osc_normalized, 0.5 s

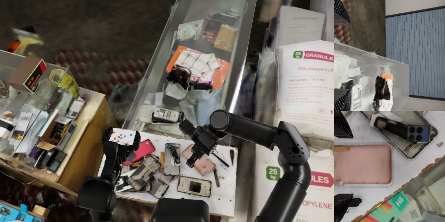R 372 -112 25, 0 0 -100, 66 -76 0, 95. L 478 219 139, 96 -16 -25, -17 -98 -2, 105. Camera 11 25 1134, 48 1 -87, -1 -100 -2

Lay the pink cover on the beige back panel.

[-0.002, -0.006, -0.138, 0.000, 0.000, 0.000, -0.83, 0.000, 0.000, 0.000, 0.000, 0.000, 0.000, -1.00]
